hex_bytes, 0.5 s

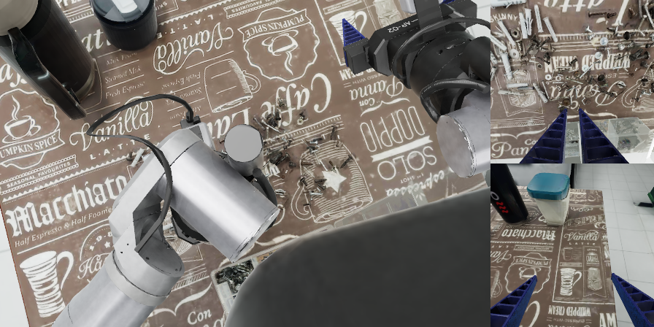R 182 768 359, -31 57 76, 92 -3 39, 103. L -22 845 87, 3 100 6, 94 -5 33, 18. Camera 896, 0 98 19, 100 0 0

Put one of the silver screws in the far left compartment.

8008008008008008000007F482D8D78687B07A5E9A
